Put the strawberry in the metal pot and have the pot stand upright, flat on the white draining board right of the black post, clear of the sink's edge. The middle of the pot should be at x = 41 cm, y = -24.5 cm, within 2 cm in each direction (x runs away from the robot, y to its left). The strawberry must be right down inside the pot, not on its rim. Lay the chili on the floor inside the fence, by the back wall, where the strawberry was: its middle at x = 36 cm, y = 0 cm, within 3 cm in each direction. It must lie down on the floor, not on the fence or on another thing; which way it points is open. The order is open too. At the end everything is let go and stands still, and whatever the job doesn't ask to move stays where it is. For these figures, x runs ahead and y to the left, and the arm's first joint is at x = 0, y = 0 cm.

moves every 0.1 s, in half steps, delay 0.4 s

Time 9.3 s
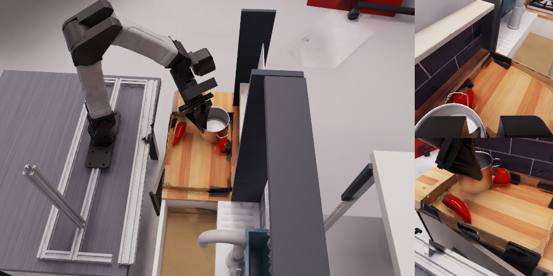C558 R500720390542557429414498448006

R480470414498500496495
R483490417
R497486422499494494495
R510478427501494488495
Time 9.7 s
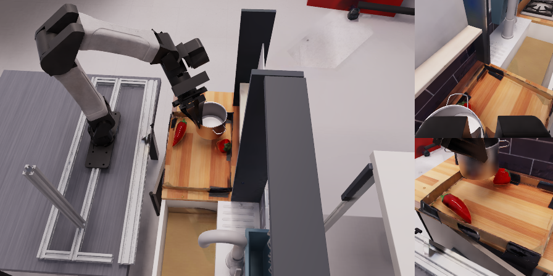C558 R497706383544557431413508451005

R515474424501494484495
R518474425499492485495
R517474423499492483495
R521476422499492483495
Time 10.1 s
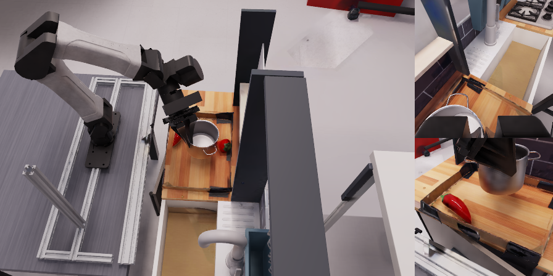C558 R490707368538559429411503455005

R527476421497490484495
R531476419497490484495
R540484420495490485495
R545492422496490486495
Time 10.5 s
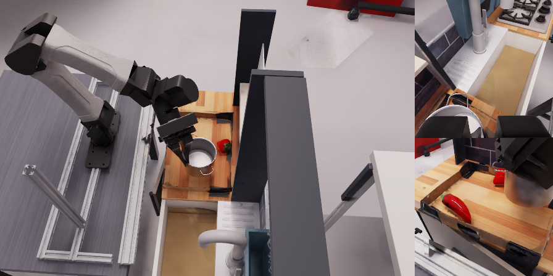C558 R489708355536561429410504457005

R551492421494490487495
R564484419492490484495
R573472420491492480495
R579462423487492477495
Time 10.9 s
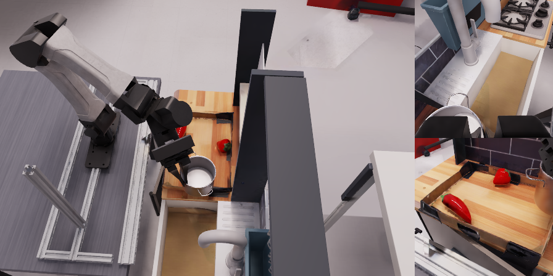C558 R488709340536561430409507459005

R568464437489492481495
R554460455487494482495
R551458458488496484495
R549458459488498484495
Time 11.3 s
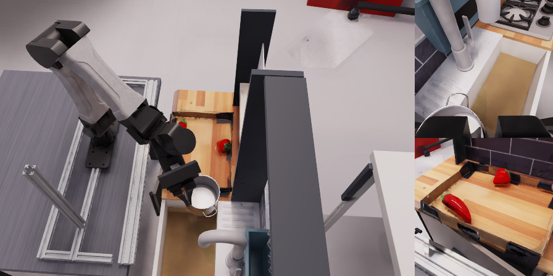C558 R492715329536564432409507458005

R549462457490498483495
R543462460490500483495
R543462464489500485495
R543460464489500485495
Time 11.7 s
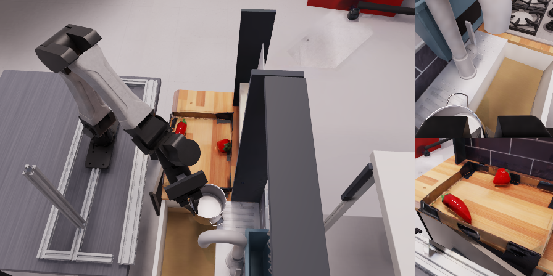C558 R496716324538563432410507456005

R543460464489500485495
R540460463489500485495
R536460468489500485495
R532460474491500485495
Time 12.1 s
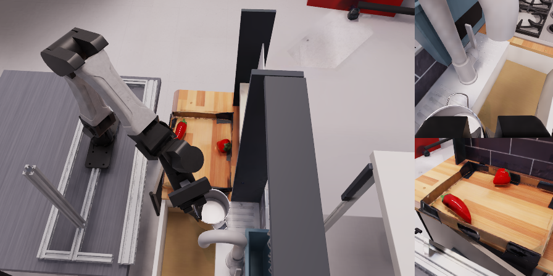C558 R498718321539563433411508456005

R529458477491500485495
R530458479491500486495
R530458479490500487495
R530458479490500487495
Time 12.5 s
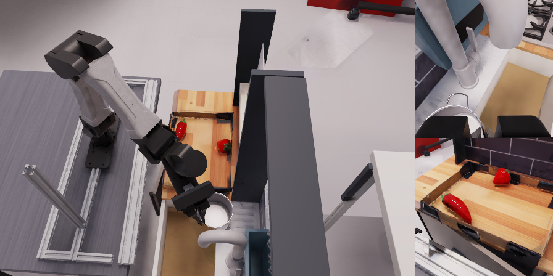C558 R500718319539562432411508456005

R525464482490500489495
R515478489494500492495
R506490495
hold
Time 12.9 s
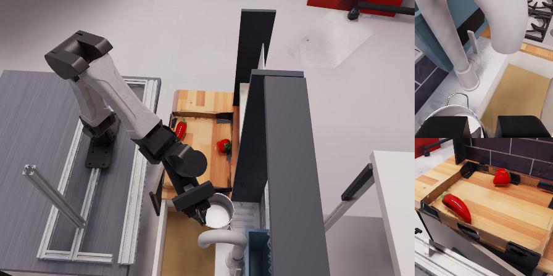C558 R500717318540562432411509456005

hold
hold
R520504500
R539510497
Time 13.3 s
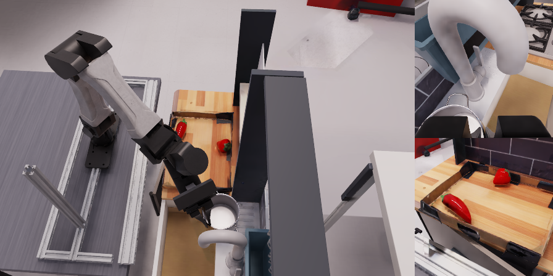C558 R503713316543557430411512455005

R551514496
R551518500
R538514502
R528514498500506500495
R518514496499508498495
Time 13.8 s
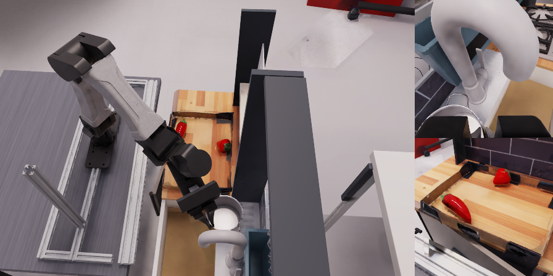C558 R507714315544557430412512454005

R514516498499508498495
R513518499499508498495
R511518499499508498495
R508516498499506498495
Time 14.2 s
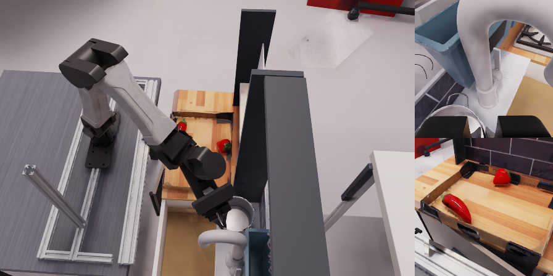C558 R513716315545557432413511452005

R506516499499506498495
R504514500499506498495
R503512501499506498495
R501508502502506499495
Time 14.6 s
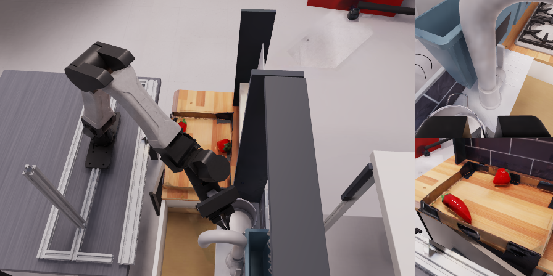C558 R515719315544558431412511453005

R501506502502506499495
R499506503502506499495
R499508503500506500495
R497508504
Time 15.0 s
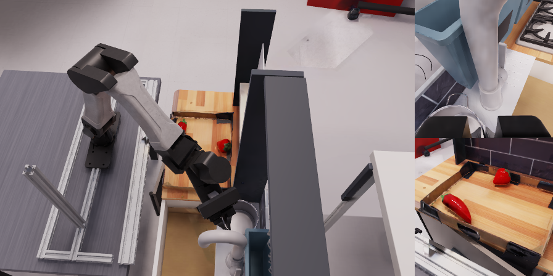C558 R516720314544557431413511453005

R499506503
R496504502
R496504500
R496504500
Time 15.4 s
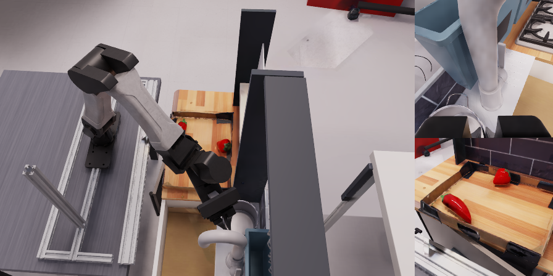C558 R516720314544557430412511454005

R496504502
R496504502
R498504501
R498504501
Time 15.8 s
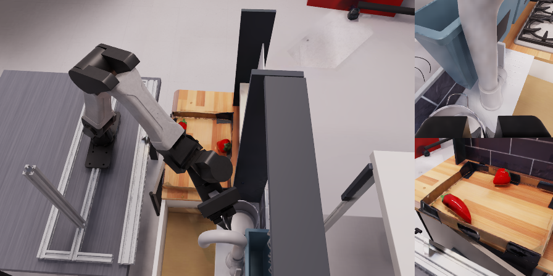C558 R516720314543556429411512455005

R498504501
R496504502
R496504502
R496504502
R496504502
R496504502
R496504502
R496504502
R496504502
R496504502
R496504502
R496504502501500502533
R496504502503500501533
R496504502503500501528
R496504502503500501506
R499504503
R499504503
R499502503
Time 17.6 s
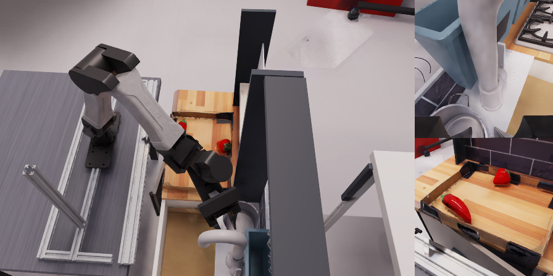C558 R516720314543556429411512455036

R499502503
R499502503
R499502503
R498488505
R499476507
R497458508
R496436506
R485408520496496497500
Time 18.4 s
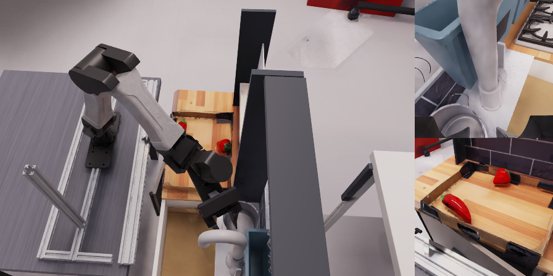C558 R516720314543556429411512455038

R471390533496492500500
R461394549494486501500
R452416562494482507500
R445450566498480514500
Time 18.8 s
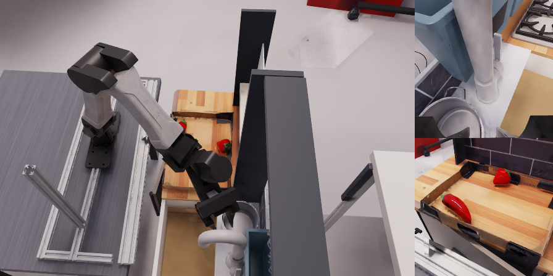C558 R514722316540560431411509456038

R446480578500472520500
R452492586503464521500
R461494582501462517500
R471494584500456513500
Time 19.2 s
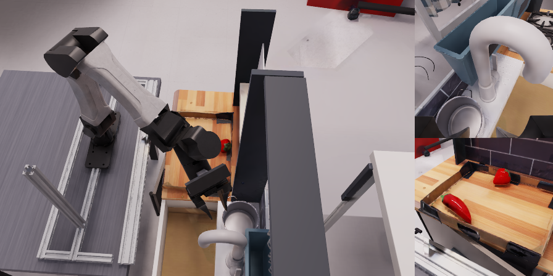C558 R509705322544557431413510452038

R477496588499452512500
R484498569500460509500
R486498575500456509500
R486498579500454509500
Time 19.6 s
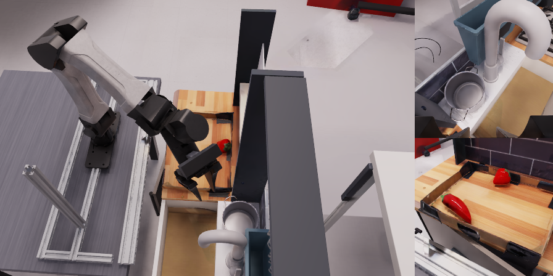C558 R502704334549562439420504440038

R486498569499460507500
R486498575499458507500
R486502579498454505500
R488502569498460505500
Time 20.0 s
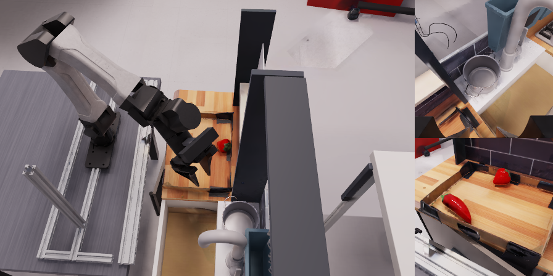C558 R500705344557565450433502426038

R493506574497458504500
R500510575497458504500
R500510571496460502500
R508512569496462497500
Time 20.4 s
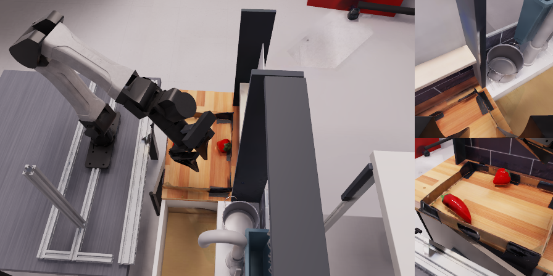C558 R499706356564568463449501414038

R514510564495464494500
R523508562496466491500
R529496548496472486500
R532494536495476485500
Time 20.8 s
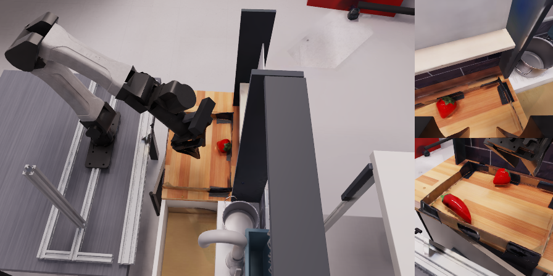C558 R499709367567570476466500406038

R531498529496480486500
R528500527495482489500
R526498523495484489500
R527494520497486488500
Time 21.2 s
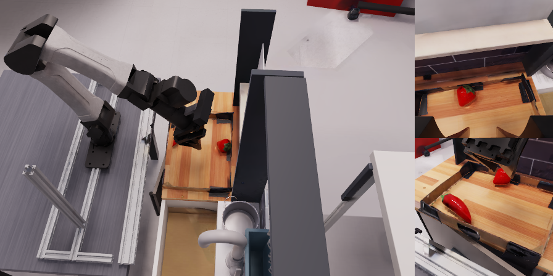C558 R500713377569571487480500402038

R524496518497488488500
R524496518497488488500
R522496518495488489500
R520494515496488491500
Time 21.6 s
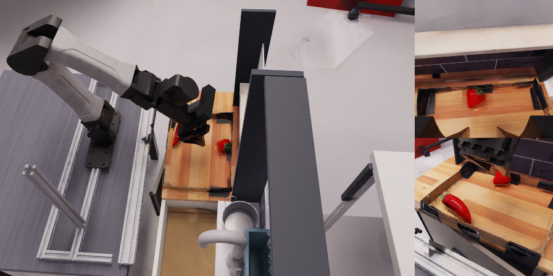C558 R502715381571570491487500401038

R518492509496490491500
R516490506496494491500
R515490504496494491500
R512490503496494491500
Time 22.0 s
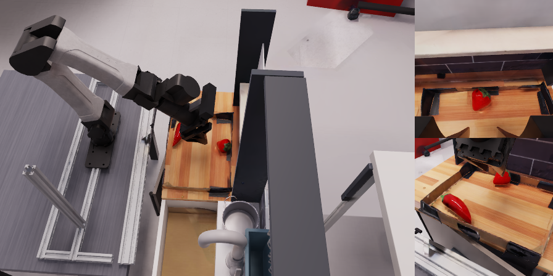C558 R503716383572569494491501400038

R512490501497496493500
R510492502497496495500
R508492503497496495500
R505494502
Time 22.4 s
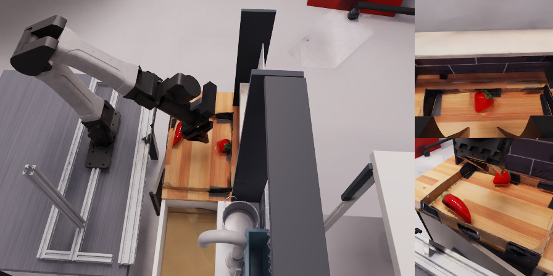C558 R504716384572569494492500400038

R503496501
hold
hold
hold
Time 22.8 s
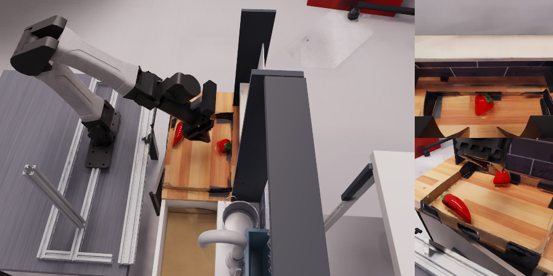C558 R505715384574567495494499400038

R513514499503500501529
R529528495502500499529
R541542494501502502518
R547542491
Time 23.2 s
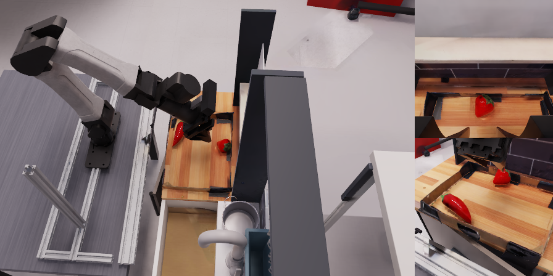C558 R505715384575566495494499400038

R540520492
R544506490499502489500
R547498491500502487500
R542500491499502489500
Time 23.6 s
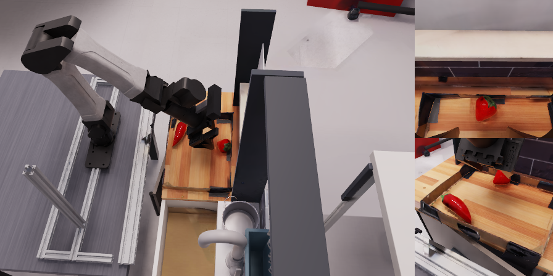C558 R508721384573569496495499400068

R536504492499502494500
R533500491498502492500
R533498491498502492500
R532492492500502491500
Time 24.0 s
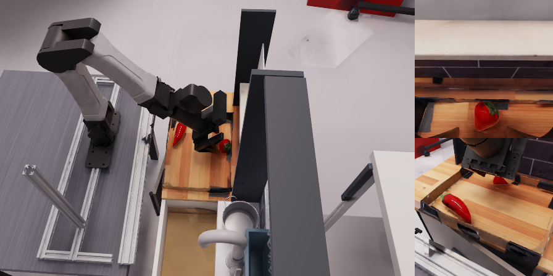C558 R511726384573569496496499400068

R531494490499502494500
R529496491499502494500
R531502490
R531498490499502494500
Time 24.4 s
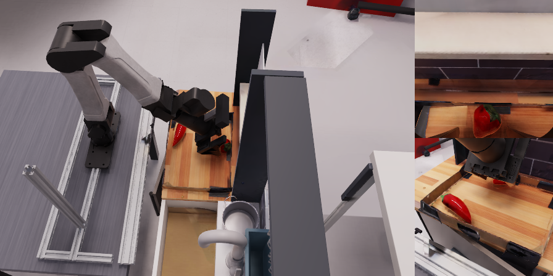C558 R513729384573568496496499400068

R529490491499502494500
R524490491
R521490492
R521490492
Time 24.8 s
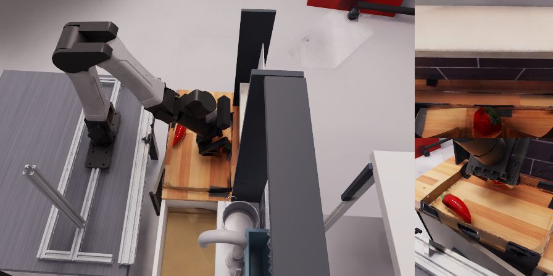C558 R514731384573568497496499400068

R520490491
R518490492
R510492493
R505496496
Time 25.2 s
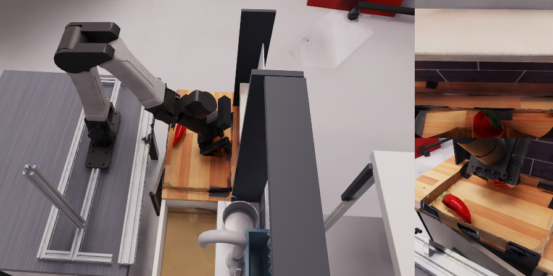C558 R515731384574567497496499400068

hold
hold
hold
R499500498500502500460
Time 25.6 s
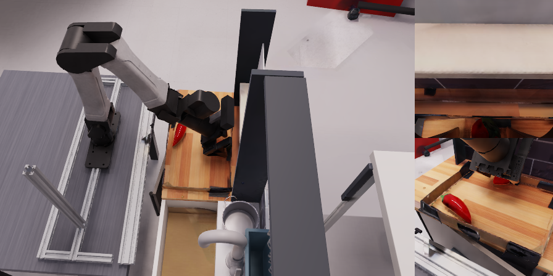C558 R518730384575566496496499400068

R499502498500502500460
R499502498500502500460
R499502498500502500463
R498502501500500500464
R498502501500500500465
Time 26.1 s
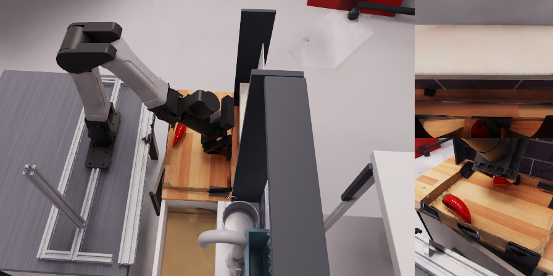C558 R518729384575566496495499400045

R498502501500500500465
hold
hold
hold
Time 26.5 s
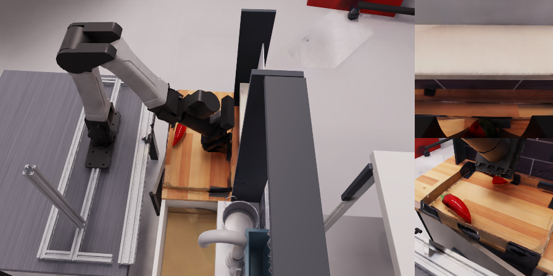C558 R518729384575566496495499400036

hold
R485478501
R470454501
R446422494501500502490
R427398486
R420422462501500513490
R422460446502498523490
R428488441503494530490
R433496443503490530490
R440488447505486524490
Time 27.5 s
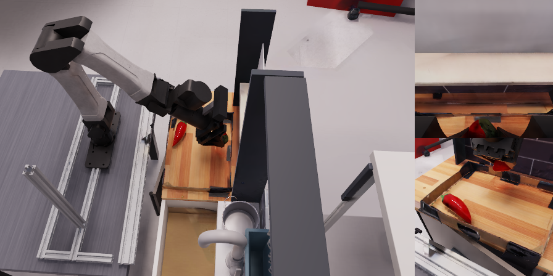C558 R515718382578562494494499400036

R450478446505486520490
R456476443504484518490
R458480444504484518490
R457490445507484519490
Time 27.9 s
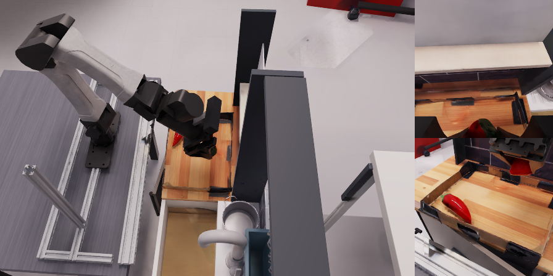C558 R505712367571569490488498401036

R459494446508484521490
R466492445508484521490
R474490444508484518490
R487490444507486514490
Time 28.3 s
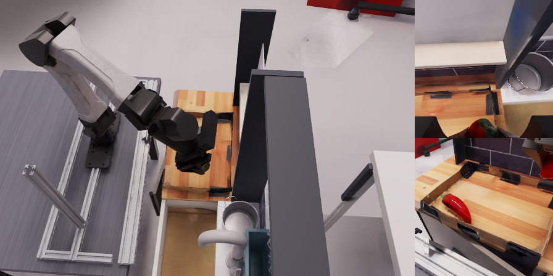C558 R501708353567573490488497401036

R497492451508488512490
R504492461507488510490
R504492471508488507490
R498494490507490506490
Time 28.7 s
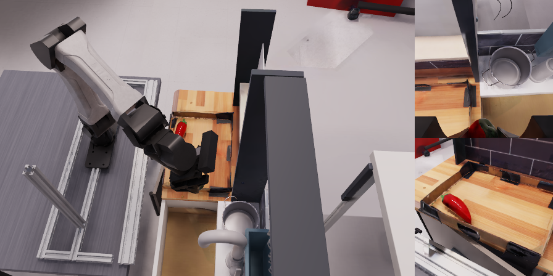C558 R498706341562578491489497401036

R501494497507492506490
R505496502506492504490
R510496498506494504490
R510496498505494502490
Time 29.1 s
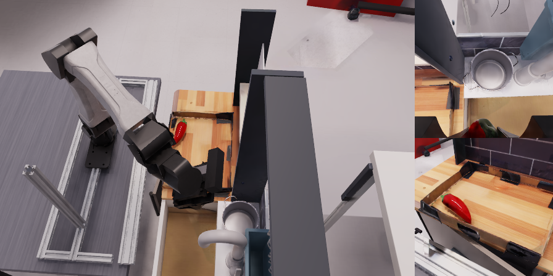C558 R499705329559581493491497400036

R508494498507494501490
R506494499507496501490
R506494499507496501490
R506494499505496502490
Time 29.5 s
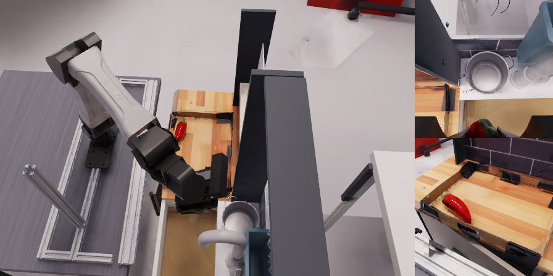C558 R501705327558581494493497400035

R502496504505496502490
R499496507505496502490
R494496511505496502490
R494496511505496502490
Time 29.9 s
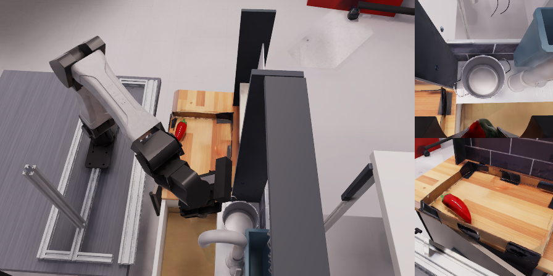C558 R503705324558581494493498400035

R496496511505496502490
R496496511505496502490
R495496509505496502490
R496498506
R498500505
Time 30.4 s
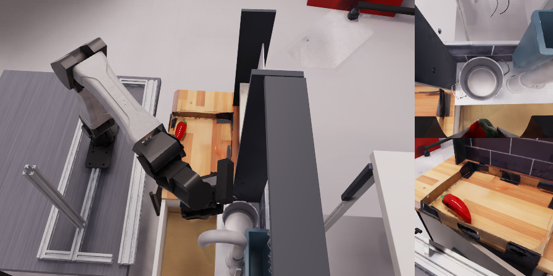C558 R504705324558582494493498400035

hold
hold
hold
hold
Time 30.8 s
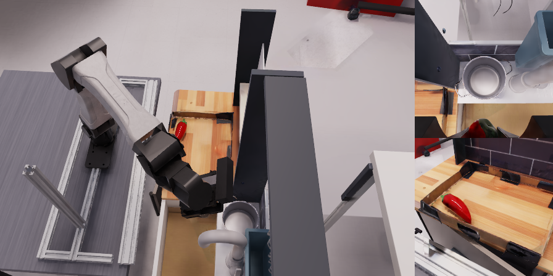C558 R503705325557582497495500400035

hold
R525502497
R549506497499500503490
R573510495
R584512500501502506490
R580512500499506507490
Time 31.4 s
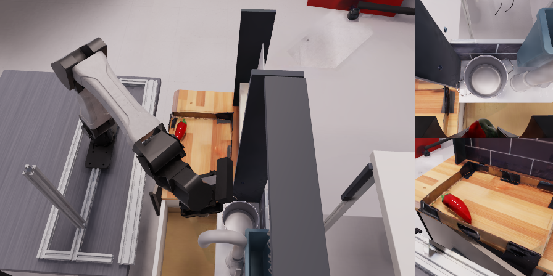C558 R503705325557582498495501400035

R575512496500510509490
R559522494500510509490
R548532495501510511490
R525544497501510511490
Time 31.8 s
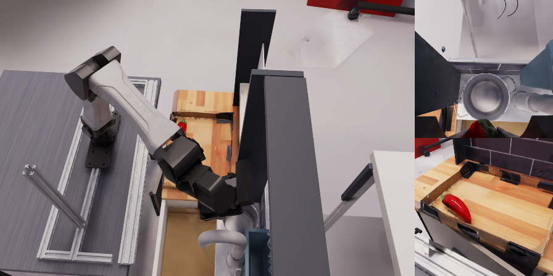C558 R515706324557582500499501400035

R514548498500510509490
R505544497499510507490
R506542495497508504490
R508542494494508501490
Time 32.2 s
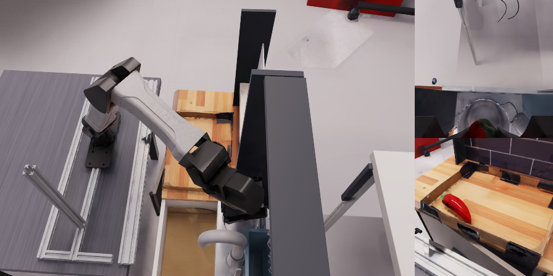C558 R527709323556583500499501400035

R506550495496506500490
R503544496496506502490
R504544498497506504490
R504542498496506502490
